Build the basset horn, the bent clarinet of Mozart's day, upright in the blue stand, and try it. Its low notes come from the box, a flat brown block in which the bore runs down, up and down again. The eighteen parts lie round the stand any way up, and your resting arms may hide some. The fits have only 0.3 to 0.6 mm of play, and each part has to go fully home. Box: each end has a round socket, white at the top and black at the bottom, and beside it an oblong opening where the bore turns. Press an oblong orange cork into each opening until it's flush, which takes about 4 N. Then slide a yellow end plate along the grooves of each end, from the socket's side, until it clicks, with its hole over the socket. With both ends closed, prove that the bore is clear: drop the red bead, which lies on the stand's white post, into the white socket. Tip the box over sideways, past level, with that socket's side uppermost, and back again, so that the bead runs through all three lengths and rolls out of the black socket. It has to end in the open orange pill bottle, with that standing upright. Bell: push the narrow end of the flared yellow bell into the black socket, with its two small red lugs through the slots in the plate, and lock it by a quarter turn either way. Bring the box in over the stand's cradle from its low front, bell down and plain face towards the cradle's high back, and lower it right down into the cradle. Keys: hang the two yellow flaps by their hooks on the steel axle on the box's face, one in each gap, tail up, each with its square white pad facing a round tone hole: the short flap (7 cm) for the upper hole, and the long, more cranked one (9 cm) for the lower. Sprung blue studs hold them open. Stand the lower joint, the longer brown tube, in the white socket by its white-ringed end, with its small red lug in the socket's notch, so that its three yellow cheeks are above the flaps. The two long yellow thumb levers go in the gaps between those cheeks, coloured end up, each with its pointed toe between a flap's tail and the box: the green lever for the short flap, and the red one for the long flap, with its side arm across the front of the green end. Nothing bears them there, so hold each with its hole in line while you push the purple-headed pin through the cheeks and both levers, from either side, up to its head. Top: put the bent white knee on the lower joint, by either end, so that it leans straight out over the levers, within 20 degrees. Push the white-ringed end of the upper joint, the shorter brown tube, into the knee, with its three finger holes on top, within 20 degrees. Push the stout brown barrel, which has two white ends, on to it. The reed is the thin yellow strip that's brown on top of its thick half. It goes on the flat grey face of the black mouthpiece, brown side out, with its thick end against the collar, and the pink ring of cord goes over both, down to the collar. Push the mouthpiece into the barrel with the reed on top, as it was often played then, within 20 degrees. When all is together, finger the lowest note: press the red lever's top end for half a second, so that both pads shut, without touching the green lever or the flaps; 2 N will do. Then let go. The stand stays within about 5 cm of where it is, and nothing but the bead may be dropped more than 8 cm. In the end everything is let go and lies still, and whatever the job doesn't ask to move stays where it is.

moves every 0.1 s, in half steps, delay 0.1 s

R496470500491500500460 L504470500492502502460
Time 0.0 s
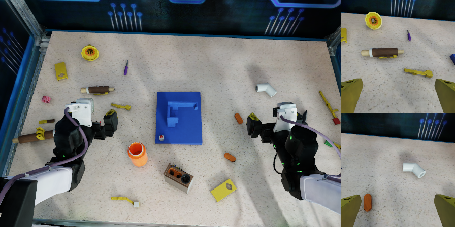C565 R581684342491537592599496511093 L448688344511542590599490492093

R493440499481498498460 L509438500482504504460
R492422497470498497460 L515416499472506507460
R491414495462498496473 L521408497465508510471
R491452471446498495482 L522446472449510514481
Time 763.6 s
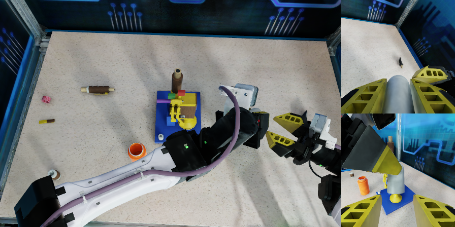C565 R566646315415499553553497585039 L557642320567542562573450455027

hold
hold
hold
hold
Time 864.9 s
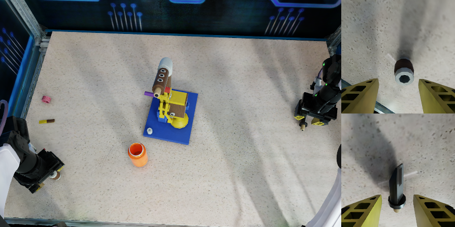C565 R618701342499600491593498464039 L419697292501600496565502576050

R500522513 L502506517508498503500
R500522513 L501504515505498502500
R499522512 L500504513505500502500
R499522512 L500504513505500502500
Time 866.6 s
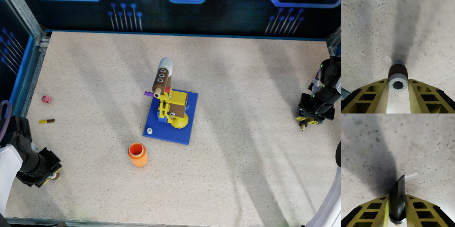C565 R619704344500600493593498464018 L419698294500600499565500576023

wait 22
R499464498 L497464499
R499428498 L496426497
R470426497503508507490 L508400498503502501490
R440440491505516515490 L519384502508504503490
R418456482504524522490 L529390495507504501490
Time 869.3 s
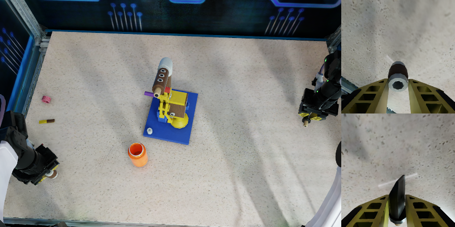C565 R618699345499600494593498463018 L419690295500600501565500576023

R401460479504528527490 L541398483504504500490
R397464479505530529490 L544402477506502499490
R400468477505532529490 L549402472509502500490
R403470478504534531490 L553404477513502498490
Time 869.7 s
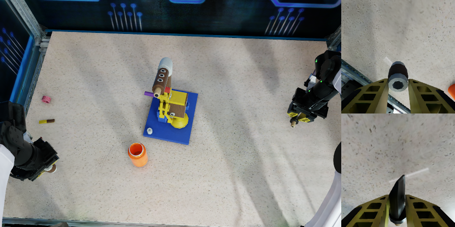C565 R606696342489599493588507454018 L424677295498600505568497573023

R404470484506534531490 L558406483514504498490
R407470491508534531490 L560412487514504498490
R406470490506532531490 L564420496517504494490
R405468488504532531490 L569426505521504492490
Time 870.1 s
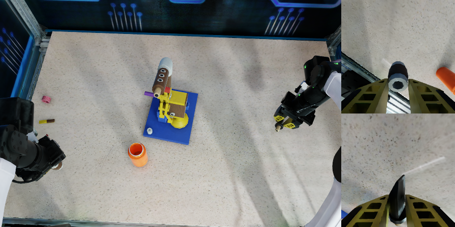C565 R593695337475597493580516442018 L433665294499599512573492568023

R407468487504532531490 L570432513522502491490
R408468480500532533490 L574436520525502488490
R412468478499530534490 L576440524526502485490
R414468477499530534490 L573442527525502483490
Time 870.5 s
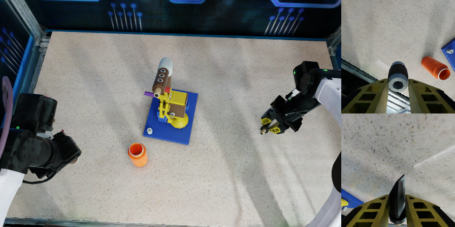C565 R580693333463593493569523432018 L445658296504598520577485562023

R415468475496528533490 L579442531526502481490
R415466470494528534490 L583442538527502478490
R417464471494528534490 L587446542527502478490
R419464466490526534490 L591452543524502477490
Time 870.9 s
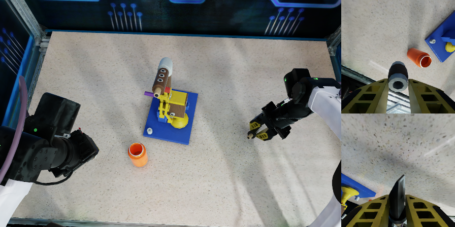C565 R569691327451587493558526422018 L458654297511596525579476557023

R420462463488526535490 L595454541524502475490
R422462462487524533490 L595454541523502474490
R426462458485522534490 L597456540522502472490
R428460457483522535490 L601456538522502472490
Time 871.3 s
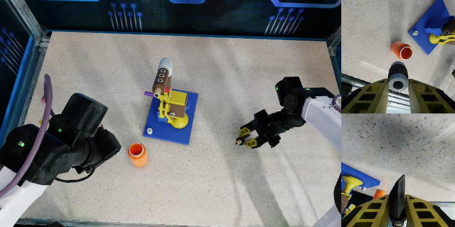C565 R559689320441580490546524415018 L471652300520594529579467551023

R430460456483522533490 L603458535519502471490
R433458452482520531490 L607460533519504471490
R435454453482518531490 L607462533518502469490
R438452454482516531490 L607462528517504470490
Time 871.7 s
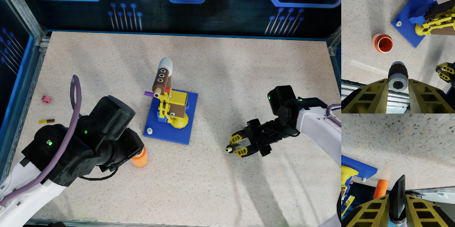C565 R550686313432572488537519409018 L485653301528591530579460547023

R448448465488512526490 L608466526516504468490
R454446473494508520490 L610470520514504469490
R458444482499506516490 L612472520514504469490
R470456488502506513490 L609480514512504470490
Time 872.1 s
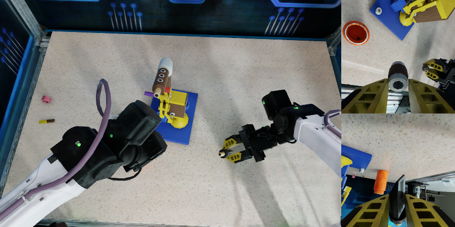C565 R544681308427567486532515406018 L499654301537588531577453543023

R478470491501504511490 L610486512510504471490
R487478495501504511490 L604488508508504472490
R488482497503502510490 L594496506506502475490
R488482497503502512490 L582498505505502478490
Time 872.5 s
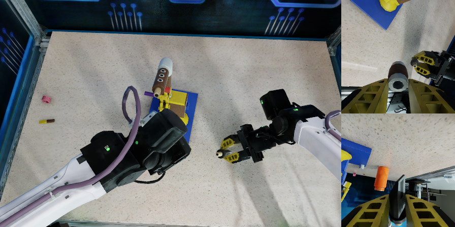C565 R542679307426566486530514406018 L513656300546584530574446540023

R488482497503502512490 L571498506506502480490
R488484494503502510490 L561494506506502480490
R493488495501500506490 L546488509507500481490
R495494498 L541486507506500484490
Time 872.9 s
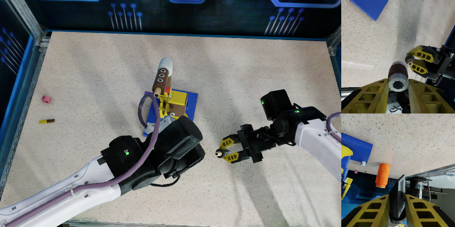C565 R541677307424564488529516406018 L521659299550582529572442539023

L538486506506500486490
L540490505505502487490
L538492506505502487490
L536494505506502488490
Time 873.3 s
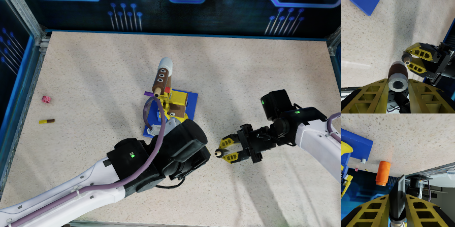C565 R541676307423563488528517406018 L525659298552580529570440539023

L536492505506502488490
L533490504506502488490
L528488507504502489490
L524486508504500489490
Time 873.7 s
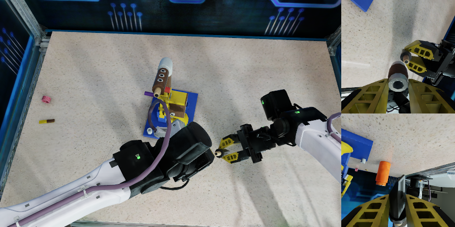C565 R541676307423563488528517406018 L527661297553580528570440538023

L522486509504500489490
L520484510505500491490
L520484508506500490490
L520484508506500490490
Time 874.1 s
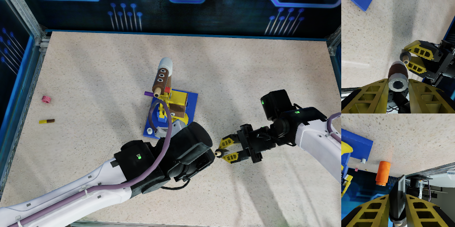C565 R541676307423563488528517406018 L528661297554580528570439538023

L517484507505502491490
L512490506504502494490
L506494504
L504496503
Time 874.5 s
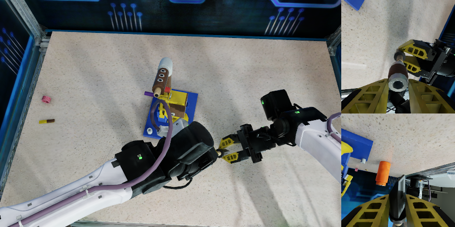C565 R541676307423563488528517406018 L530659298557577529568436537023

hold
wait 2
R499496498
R497492495
R497488493
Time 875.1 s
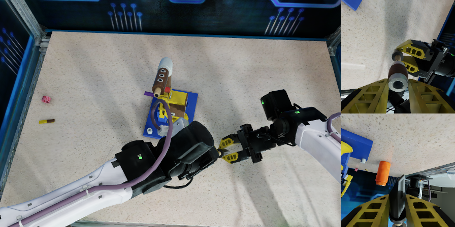C565 R540676306423563488529517406018 L530659298557576530567436537023

R496486491497502499490
R497484493
R498482492
R499480494
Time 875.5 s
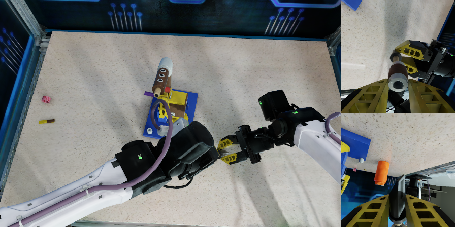C565 R539676306423563487529516406018 L530659298557576530567436537023

R499480494
R497476495
R495472494
R497474495
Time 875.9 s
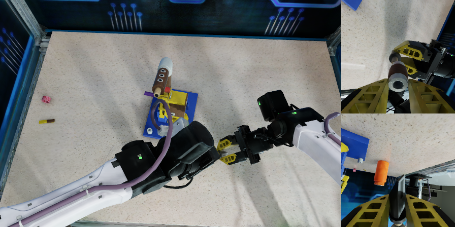C565 R539676305423563486529515405018 L530659298557576530567436537023

R500474496
R502478499
R502478499
R502480499
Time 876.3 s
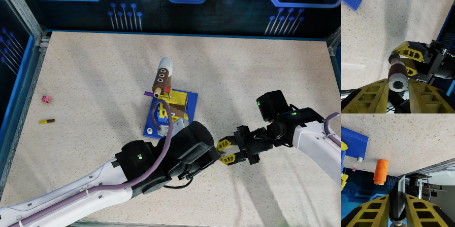C565 R538676305423562486529514405018 L530659298557576530567436536023

R502480499
R502482499
R502488499
R500490500
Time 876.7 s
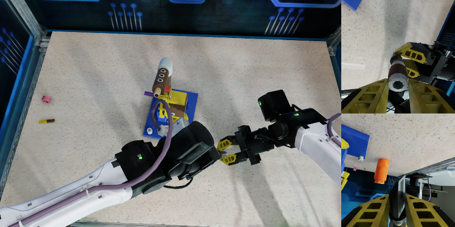C565 R539674304423563487528515405018 L530659298557576530567436536023

R498492501
R499492503
R496492502
R496492502
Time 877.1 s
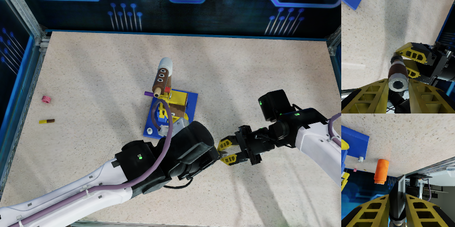C565 R539674304424564487528515405018 L530659298557576529567436536023

R496494502
hold
hold
hold
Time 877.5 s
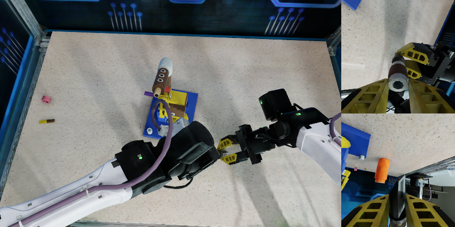C565 R539673305424564488528516405018 L530659298557576530567435536023

hold
hold
hold
R496496500505506506490 L497504499
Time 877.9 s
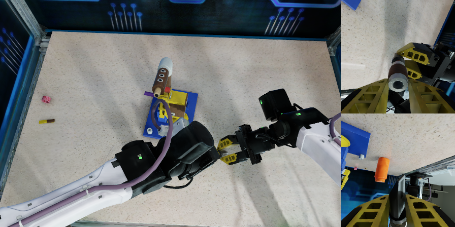C565 R539673304423563488528516405018 L530659298557576530567435536023

R490488498510512511490 L497506499499500503490
R487482495513514514490 L497510499497500504490
R483478497517516516490 L497514499
R486482502516514515490 L496514500498498505490
